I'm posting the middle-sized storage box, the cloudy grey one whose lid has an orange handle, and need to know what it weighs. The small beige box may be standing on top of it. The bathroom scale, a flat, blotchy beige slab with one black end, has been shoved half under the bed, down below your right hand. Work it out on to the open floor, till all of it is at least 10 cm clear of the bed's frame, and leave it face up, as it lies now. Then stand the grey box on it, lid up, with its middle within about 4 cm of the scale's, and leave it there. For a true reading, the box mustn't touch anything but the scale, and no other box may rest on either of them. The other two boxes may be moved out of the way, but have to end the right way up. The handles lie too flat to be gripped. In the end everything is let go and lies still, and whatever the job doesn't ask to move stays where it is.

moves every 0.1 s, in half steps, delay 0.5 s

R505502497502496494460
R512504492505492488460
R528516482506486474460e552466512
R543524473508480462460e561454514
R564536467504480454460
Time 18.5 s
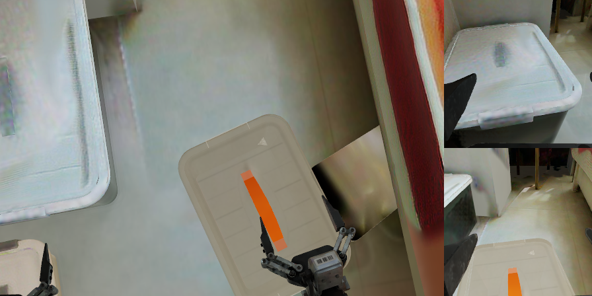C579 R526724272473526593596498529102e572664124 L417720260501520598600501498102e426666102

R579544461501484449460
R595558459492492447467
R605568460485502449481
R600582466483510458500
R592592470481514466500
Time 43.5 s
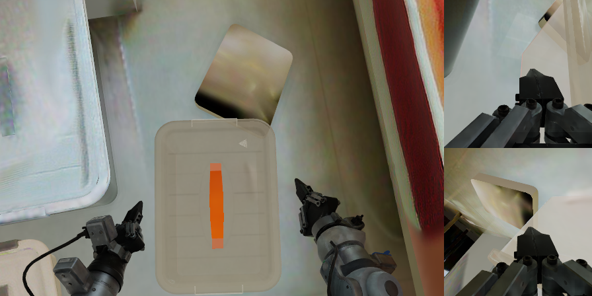C579 R535778290473567569458557429000e566700151 L459781279524555580586450508000e412705141

R456504497e511500506 L527506499
R454504499e520500511 L527506499
R457500499500498503500 L530502501e500506513
R457500499 L536502501499500494500e496506515
R466492501501500506500 L536496501501502493500
R456488497500498510500e521498509 L541490497499502492500
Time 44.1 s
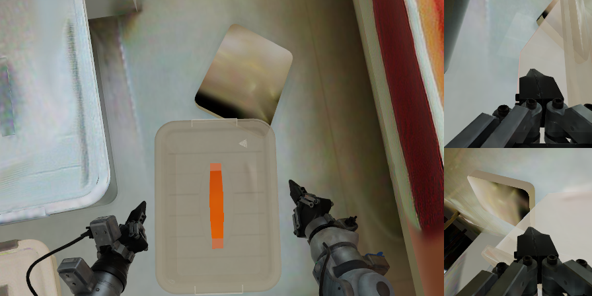C579 R531778289473567569458557429000e565700150 L461782279525555580586450508000e413706141

R458470497500496510500e532490508 L541468497499502492500
R460452498501494506500 L541448497501504493500e489498501
R460450498501494506500 L539440503504506493500e483498504
R462460500501494506500 L542446506504508493500
R464476494499494507500e515496504 L543462504502506491500
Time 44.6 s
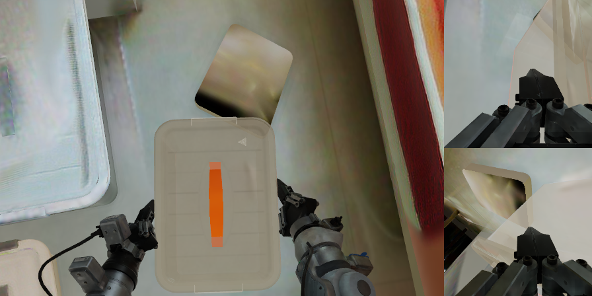C579 R526778290474566570456556430000e567700152 L464783280523555580586450509000e413707143

R464488491499494507500e513496503 L542474499502506491500
R462494490499492507500 L541482497502506491500
R460496488499492507500 L539482496502506491500
R460496488499494507500 L539482496502506491500
R460496488499494507500 L539482496501506493500
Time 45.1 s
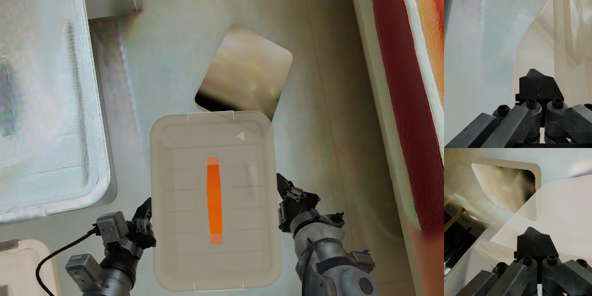C579 R525771292475566571455557431000e571699153 L464777280522556580586450511000e411707143

R460496488499494507500 L538482498501506493500
R460496488499494507500 L538482498502504491500
R460496488499494507500 L540480499504504493500
R460496488498494506500 L540480499504504493500
R460496488498492506500 L540482499502506491500
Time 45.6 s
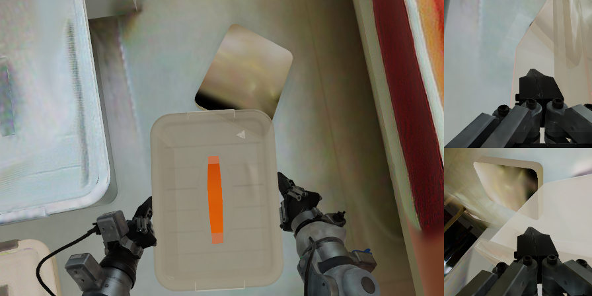C579 R525770292474566571455557431000e573698153 L464776280523556580586450511000e411707143

R460496488499492507500 L539484496502506491500
R459496490499492507500 L539484496502506491500
R459496490499494507500 L538482498502506491500
R460496488499494507500 L539482496502506491500
R460496488499494507500 L539484496502506491500
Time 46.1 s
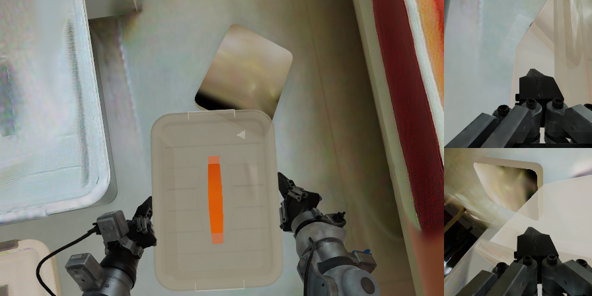C579 R526770292475566571455557431000e573698153 L464776281522556580586450511000e411707143

R470490499499496507500 L547476512502510491500
R478484508499500507500 L557470529502512491500
R490472525499506507500 L568458556502516491500
R500462538499510507500 L579454570502520491500
R498460556501510508500 L581452587504522493500e497534604
R494464565502508510500e493530546 L581458590502522491500e490528619
R487474579502508510500e491538565 L575468601501522493500
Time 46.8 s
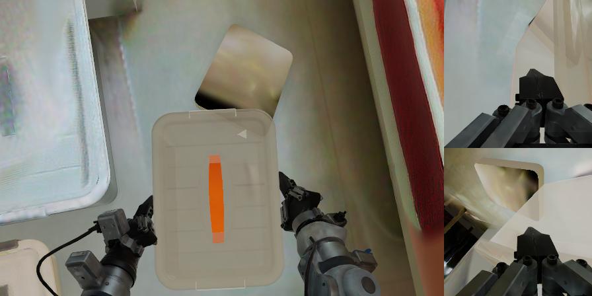C579 R526770293475566571454557431000e573699154 L465776282524556579586450509000e411708146

R482486588501506508500 L573480606501522493500
R477490597501504506500 L572482614502520494500e502504639
R474494601499504507500 L571484612501518493500e499492644
R470496602501504508500 L569486611501520496500
R470498602501504508500 L572488608499520494500
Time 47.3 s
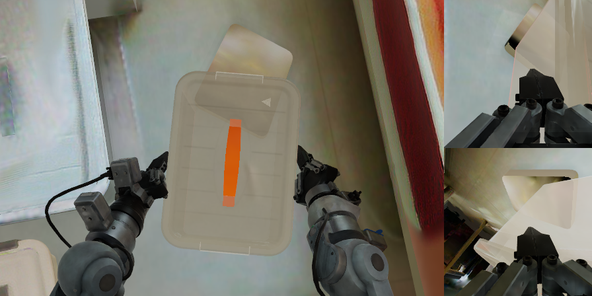C579 R535763306485566574445556438000e571704162 L473769304533556576586450499000e411714168

R472498601499504507500 L575488608501520493500
R472498601501502506500 L576486606501520493500e518450639
R464500585502500507500 L571490587499518494500e513446622
R461504569501500508500 L568490569501516496500
R457516537499496507500 L563504531499512494500
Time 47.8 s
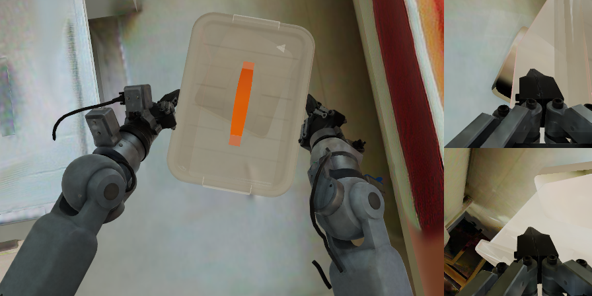C579 R541762332493565575438556445000e567713183 L479768335540556572586451490000e411713201

R453524516501494506500 L558514501501510493500e512480533
R450528501501492506500 L557516487501508493500e502486520
R446522500499492507500 L555512483499510494500
R448518501499492507500 L555504486501510493500
R449516502501492506500 L556500489502508491500
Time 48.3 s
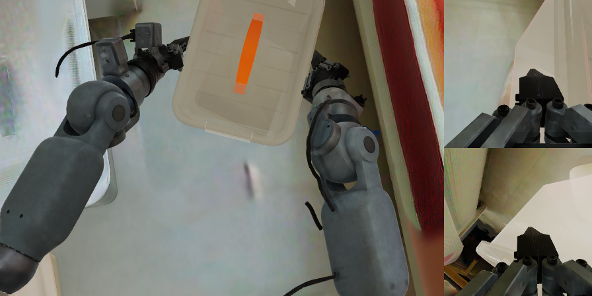C579 R545763352498565576434556450000e562716202 L483769359546556569585451483000e414704228

R452508502501492506500 L559492489501508493500
R449504499501492506500e500500503 L557488487501508493500e507494511
R447502498499490507500 L557486484501508493500e504496508
R446502497499490507500 L555486483499510494500
R446500497499490507500 L555486483499508494500
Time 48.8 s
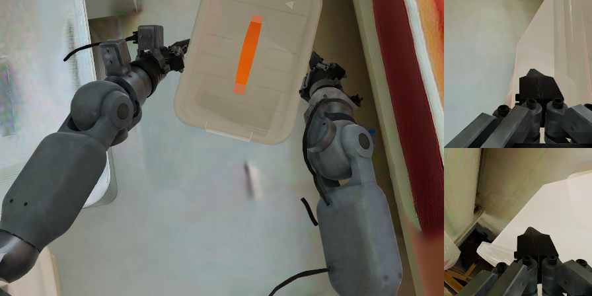C579 R545769354499565576433556451000e560716204 L483776361546556569586451483000e415701232

R446500497499490507500 L554486485501508493500
R446500497499490507500 L554486485501508493500
R446500497499490507500 L554486485501508493500
R462500492499490504500 L537486489501508496500
R476500488499490502500 L522486495501508498500
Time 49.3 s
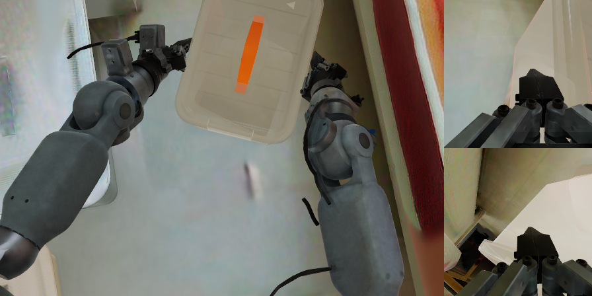C579 R546770354499565576433556451000e561716204 L484776362546556569585451483000e414700234

R493498484497492497500 L507486498502508501500
R508496484498494496500 L491486505505506504500
R509476479 L485470496503502503500
R504464470503500500500 L481460482500498503500e453494485
R495444462506502499500 L488442464499496502500e443498474
R491436454507502501500 L496432455499496504500
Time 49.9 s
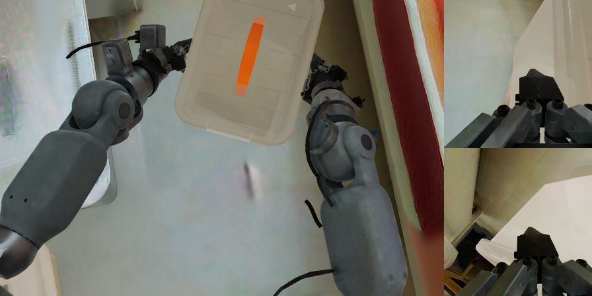C579 R545771352498566575435556449000e562716203 L484776361547556568585452481000e413699234

R493432448510502503540e493498432 L520424447499494502540
R501436442510504503540e488496423 L535422441499492502540
R501446442509504505540 L545428442498494499540e488508480
R505450447510504503540 L546434447498494499540e491502492
R506460458509504502540 L533450460500494503540
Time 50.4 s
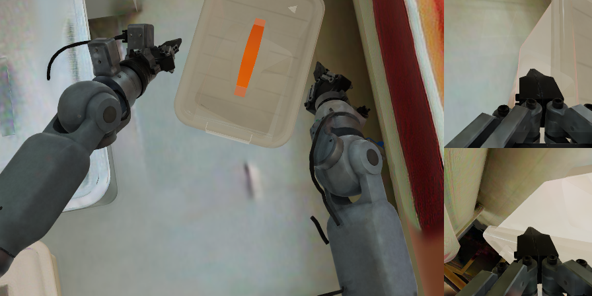C579 R546762345498565576436558449000e566715195 L478767357544558568587455483000e405698231

R501470464506502502540 L532458467500496500540
R499480479503500503534 L523476475498498499534
R500488487502500501521 L515482489500500500521e490488512
R501494496502500501509 L507492495500500500509e487486515
L500494500
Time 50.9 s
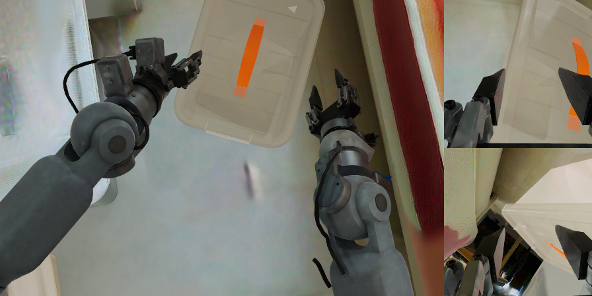C579 R546748332499558582433560456060e565713179 L484752344537561570589456491059e401700225

hold
hold
hold
hold
hold
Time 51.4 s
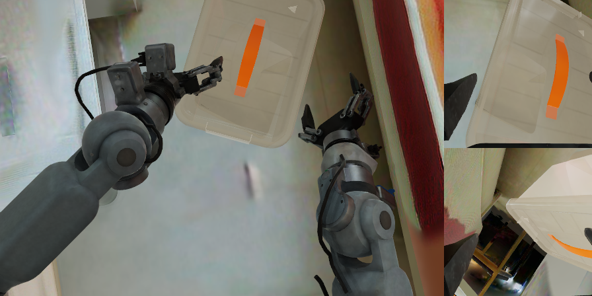C579 R546744328499556583432561458101e564712174 L488747340536561570590456493101e400700226

hold
hold
hold
hold
hold
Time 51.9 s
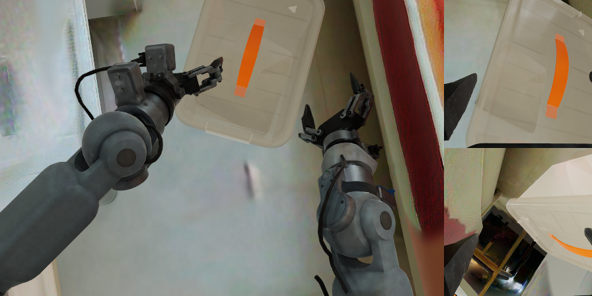C579 R547744328499556583432560458101e564712174 L488747340536562570590456493101e400700226

hold
hold
hold
hold
hold
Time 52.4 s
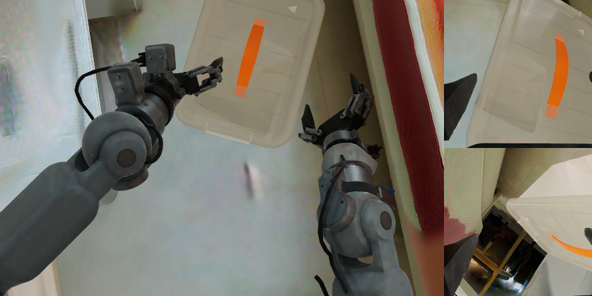C579 R547744328499556583432560458101e564712174 L488747340536562570590456493101e400700226

done
